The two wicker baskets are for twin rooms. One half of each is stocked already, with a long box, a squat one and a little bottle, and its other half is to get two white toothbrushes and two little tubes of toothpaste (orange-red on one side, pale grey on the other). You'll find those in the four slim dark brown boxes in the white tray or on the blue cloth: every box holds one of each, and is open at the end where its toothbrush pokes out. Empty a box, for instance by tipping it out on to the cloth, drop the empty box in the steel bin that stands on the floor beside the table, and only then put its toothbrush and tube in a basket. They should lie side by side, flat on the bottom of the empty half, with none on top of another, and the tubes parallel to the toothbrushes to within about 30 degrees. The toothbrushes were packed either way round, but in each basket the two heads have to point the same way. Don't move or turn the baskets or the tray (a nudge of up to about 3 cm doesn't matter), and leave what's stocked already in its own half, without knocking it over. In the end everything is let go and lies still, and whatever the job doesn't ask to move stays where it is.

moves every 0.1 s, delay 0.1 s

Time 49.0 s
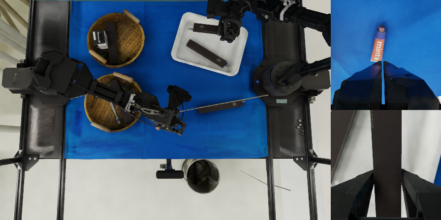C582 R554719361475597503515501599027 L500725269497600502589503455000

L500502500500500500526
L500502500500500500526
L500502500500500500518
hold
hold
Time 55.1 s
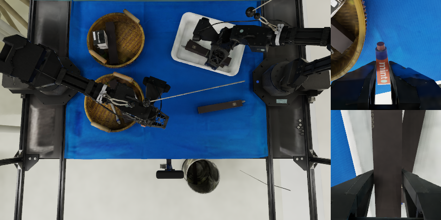C582 R545718334482598507544501590027 L482711272495600503595505469012

R488499470501505498490 L474506508501490504490
R489500472501505498490 L474508507501490504490
R487500470500508498490 L470508508501488505490
R485499463500508498490 L466508509501486505490
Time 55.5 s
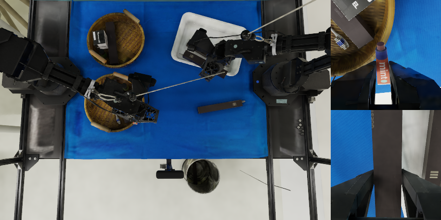C582 R541718323485599508554501584027 L473710274493600502598507482012

R488499471500505498490 L474508507501490504490
R489499472500505498490 L473509507501490505490
R487498470500508498490 L470509508501488505490
R484498463500509498490 L466509509501486505490
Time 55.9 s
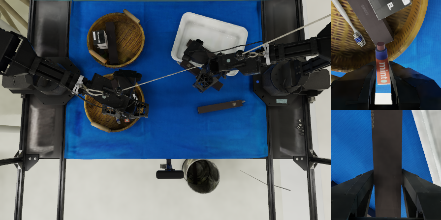C582 R537718311489599508562500578027 L464710276491600501600509496012

R488499471500505498490 L473509507501490505490
R488499471500505499490 L473509508501490505490
R487499469500508498490 L469510509501488506490
R485498462499509498490 L465510510500486506490
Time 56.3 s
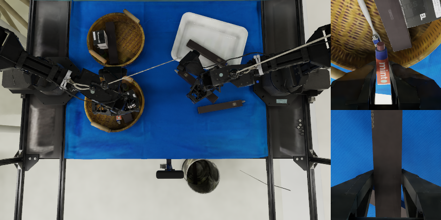C582 R533717300492599508570500571027 L456710279490599499599510510012

R489498471500506499490 L472510508501489506490
R489499471499506499490 L472511508501489506490
R487499468499508499490 L469512508500487506490
R485498462499509499490 L465512510500485507490
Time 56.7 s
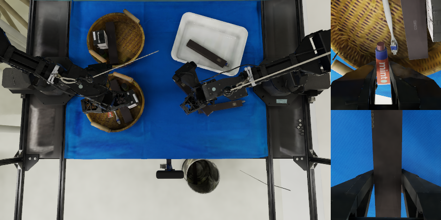C582 R529717289495600507578500563027 L447710281488599497596512523012

R490498472500506499490 L474511508501490506490
R490504478496505497490 L475523507501491506490
R489511480493506495490 L472533506501490506490
R490510485494505496490 L475531505501492506490
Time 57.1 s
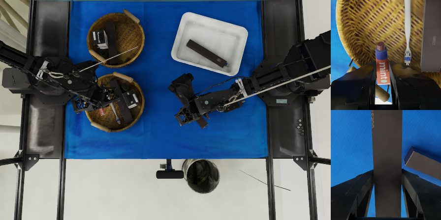C582 R526718278499600504583499556027 L438712282487599494593514535012

R492507496492503496490 L479535502501495506490
R492505505490502495490 L482542499501498505490
R492505510488502494490 L482549498502498506490
R491496514485501492490 L482548499502499506490
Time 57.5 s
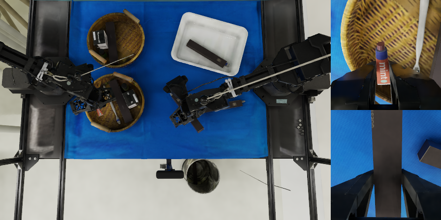C582 R523722276506600493585499553027 L434722282488599492591514539012

R490485516482500490490 L482546500502499506490
R489479519481501489490 L484535502503499506490
R489477520480501489490 L486524503503499506490
R489476519480500489490 L487516504502499506490
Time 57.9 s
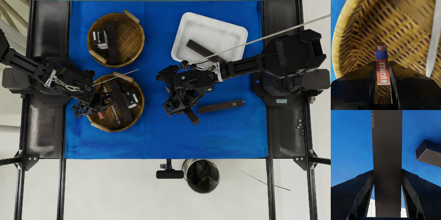C582 R519717282520593469585499553027 L432732280488599492591514539012

R490476519480500489490 L487514505502499507490
R490478517481500490490 L488513505503499507490
R491478516482500491490 L488512506503499506490
R494484511487500494490 L489511506503499506514
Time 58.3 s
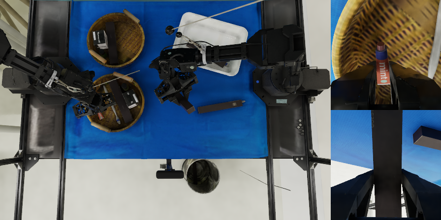C582 R516712288531582451585499552027 L432733280487599492591515539012

R497488505492499497490 L491509504502499505506
R504490492500499502490 L496500503501499503500
R510491480507498505490 L500492503
R518490470512498508490 L505477503
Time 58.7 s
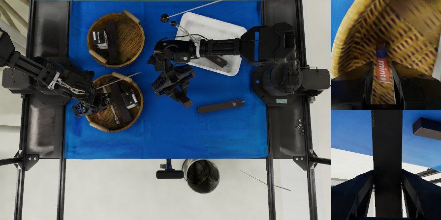C582 R515710290534577446586499552027 L429735281483598494590518540018

R522486462514498510490 L511464503
R520486468511498509490 L513465502
R518490472509499507490 L515464504
R519494474507499505490 L518461505500499497500
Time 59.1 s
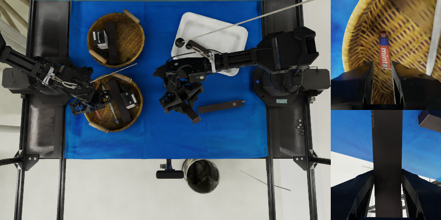C582 R521708278527586458585499553027 L430726282481598494590520539018

R520494472507499505490 L520456506500499495500
R516493479505499504490 L515468504500499496500
R517494477504499504490 L518471507502499493508
R519497474504500504490 L524469511503499490508
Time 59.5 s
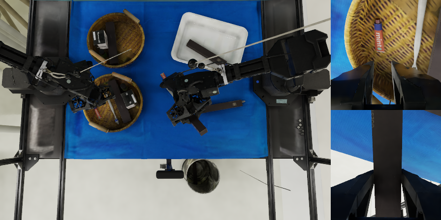C582 R526709269524590464585498553027 L434715284483598495590518540020

R520497471504499504490 L527466512503499488505
R523498466504498504490 L524472511503499490500
R523497466504499504490 L521478509502499491500
R521497469504499504490 L518482508502499492500
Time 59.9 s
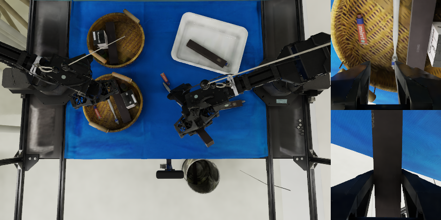C582 R532710259521593469585498552027 L440707288492600499591508540025

R521496467502498503490 L513487506501499494500
R520494466 L509491503500499496500
R520492466501499502490 L507492502500499496500
R520490464 L507492501500499497500
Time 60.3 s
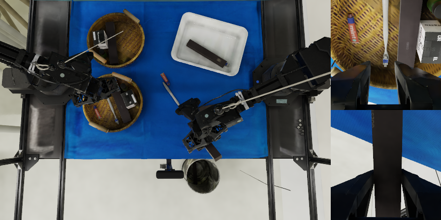C582 R539711247520594471585498552027 L442705289495600501591504540025

R518487462 L507492501500499497500
R515485460498499502490 L506493500499499497500
R510488472 L504495500
R510491472 L503497501
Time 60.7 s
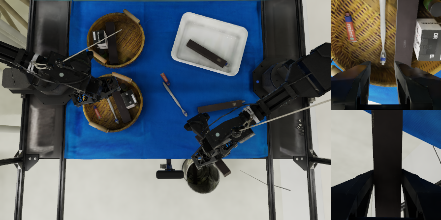C582 R546708235519594471585499553027 L443704289497600501591502541025

R511492468499499500490 L503498500
R514491461 L502499500
R513492469
R513493470499499500490
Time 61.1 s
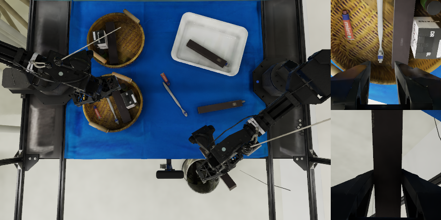C582 R549706224519593470585499553027 L444703289499600500591501541025

R512492468498500500490
R513491464
R513491469
R511491474
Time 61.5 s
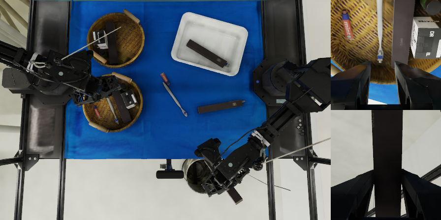C582 R554704214520593469585499552027 L444703289499600500591501541025

R509493478499499500490
R507494480
R507493482
R507493485
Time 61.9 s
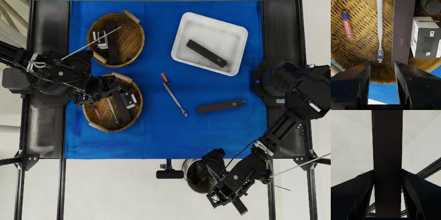C582 R557702205521592468585499552027 L444703289499600500591501541025

R505494489
R505494490
R504494491
R505494491499499500490
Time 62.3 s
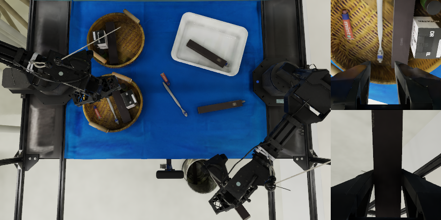C582 R558702202521592468585499552027 L444703289499600500591501541025

R504494491
R504495493
R504495496
R503495497
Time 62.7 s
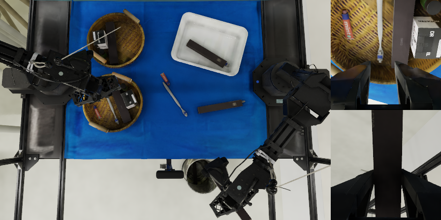C582 R559702200521592468585499553027 L444703289499600500591501541025

R502495498
R502495498
R503495498
R502496499
R501497500
R499496500
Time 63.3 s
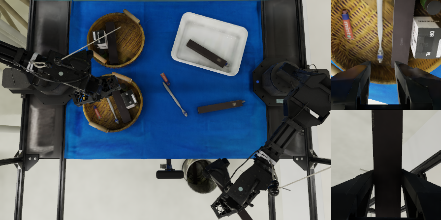C582 R560701200522592468585499553027 L444703289499600500591501541025

R499497500
R499497500
R500498501
hold
hold
R500498500
hold
R500498500
R501498500
R500498500
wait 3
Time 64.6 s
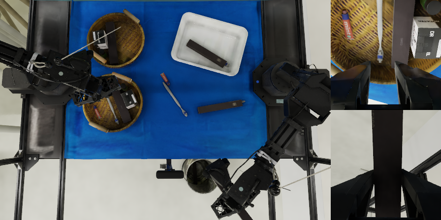C582 R560701200521592468585499553027 L444703289499600500591501541025

hold
R500501501497500499490 L508501500
R500502500495500497490 L516503501501499500500
R500504502492500495490 L529504502500497500500
R498507504490501493490 L538504502500497499500
R496506504488501493490 L541505502500497499500
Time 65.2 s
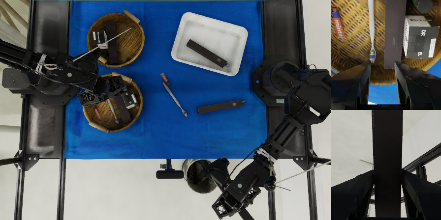C582 R561700199526588460584500554027 L452705290497600501590502543025

R497506504488501492490 L542505501500497499500
R498507503488501492490 L542505501500497499500
R499507503488501492490 L543505502499497499500
R499505502491502494490 L532502502499497499500
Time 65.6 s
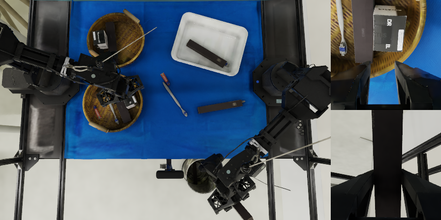C582 R560702199532580449584501554027 L465707291497600501589502546025

R498505503491502493490 L532501501499497499500
R499506503490501492490 L536501501500497499500
R499507503488501491490 L541503501500497499500
R497508503492501493490 L530501502500497499500
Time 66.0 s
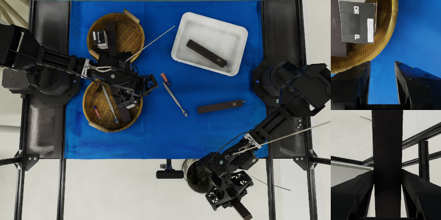C582 R560702199538570439584502554027 L477709291497600501587502549025

R498510503492501493490 L531500502499497498500
R499512503491501492490 L536500502499497498500
R500515503490501490490 L542501503499496498500
R499516503494501491490 L531499501500497498500
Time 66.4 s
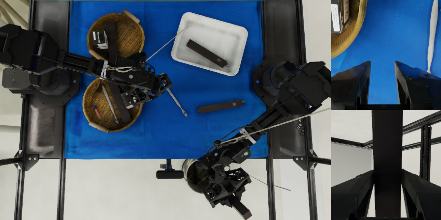C582 R560701199541559431584504554027 L488712293497600501586502551025

R499516503496501492490 L530502501500497498500
R500516503496501493490 L533506501499497498500
R500516503496501493490 L536509502499496499500
R499515504498501494490 L531516502499496498500
